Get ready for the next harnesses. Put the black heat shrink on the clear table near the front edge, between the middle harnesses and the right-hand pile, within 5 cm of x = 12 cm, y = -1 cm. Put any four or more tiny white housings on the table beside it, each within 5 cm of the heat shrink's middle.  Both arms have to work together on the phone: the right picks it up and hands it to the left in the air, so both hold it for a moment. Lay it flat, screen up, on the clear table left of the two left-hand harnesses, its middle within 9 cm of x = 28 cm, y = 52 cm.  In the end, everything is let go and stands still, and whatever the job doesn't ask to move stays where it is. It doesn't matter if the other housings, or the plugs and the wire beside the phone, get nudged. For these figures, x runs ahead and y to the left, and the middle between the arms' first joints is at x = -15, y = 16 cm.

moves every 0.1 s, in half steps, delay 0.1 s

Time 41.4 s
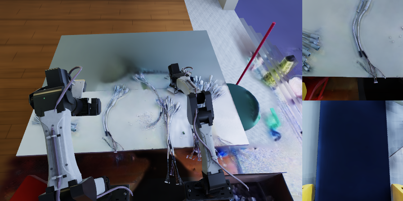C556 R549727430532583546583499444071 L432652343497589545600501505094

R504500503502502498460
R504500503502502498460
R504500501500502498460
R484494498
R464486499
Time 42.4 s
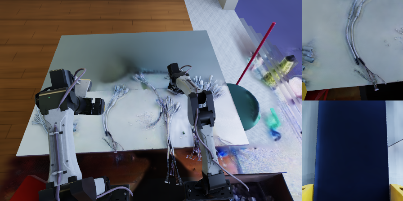C556 R543722425522587545593495464070 L435657350506587548599500489094

R440386469517394506490 L592576563506588487500
R428426450514392504490 L594576562508590487500
R418454440510390503490 L595572560510590485500
R414458435511388506490 L595570558512592486500
R414446439515388508490 L593570558514592484500
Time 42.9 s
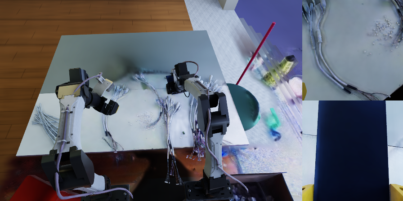C556 R534713413488588547597499526070 L451673364535585540581494441094

R413434443518388513490 L593564559516592484500
R413430441520388515490 L590550567523590483500
R412434437520386517490 L589542569527590482500
R410438435520386517490 L588542567525588479500
R409436441524388519490 L575534557525576481500
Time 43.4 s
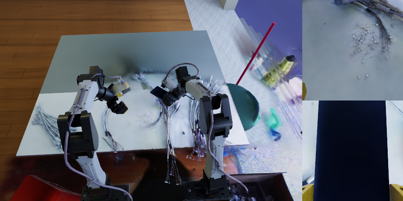C556 R523713396460589522561507579070 L467689377558580515538489408094

R403430454527388524490 L562526547525564483500
R410442465527402526490 L541504528520542487500
R421462475523418525490 L528492518518524488500
R445478492517446521490 L517488508514514490500
R459482504514468518490 L515488506507508491500
